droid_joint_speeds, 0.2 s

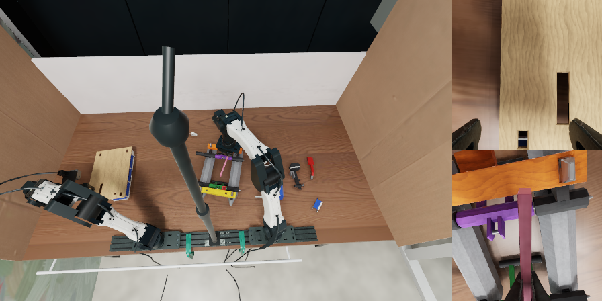R joints 26 117 107 -81 0 48, 349 -78 148, -1 -1 -100, -37 -93 1, 6. L joints 68 111 81 -51 29 61, 222 582 92, 49 -6 -87, 5 -99 10, 66. Camera -149 -35 1010, 51 -3 -86, -5 -100 0

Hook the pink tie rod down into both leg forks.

[0.19, 0.04, -0.01, 0.02, 0.00, -0.07, 1.00, 0.00, 0.00, 0.00, 0.00, 0.00, 0.00, 0.30]
